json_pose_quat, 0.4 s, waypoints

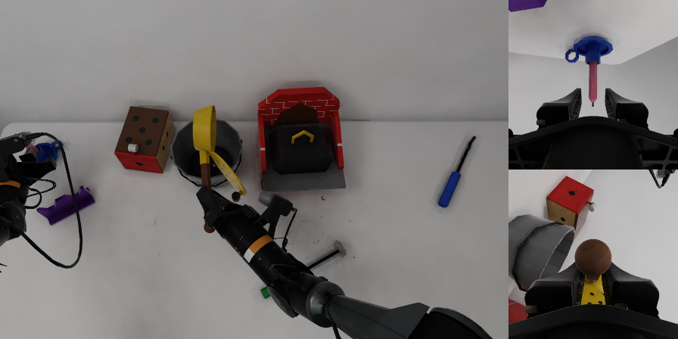R 397 81 149, 75 65 -15, -17 41 89, 17. L 503 472 102, 81 32 -49, -36 93 0, 32. Camera 143 -3 776, 44 0 -90, 0 -100 0
{"right": {"position": [0.397, 0.081, 0.149], "rotation": [0.392, 0.157, 0.743, 0.519], "gripper": 0.017}, "left": {"position": [0.503, 0.472, 0.102], "rotation": [0.496, -0.159, 0.848, 0.093], "gripper": 0.032}}

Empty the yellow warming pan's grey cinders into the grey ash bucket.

{"right": {"position": [0.375, 0.024, 0.127], "rotation": [0.440, 0.035, 0.803, 0.400], "gripper": 0.000}, "left": {"rotation": [0.497, -0.159, 0.848, 0.093]}}
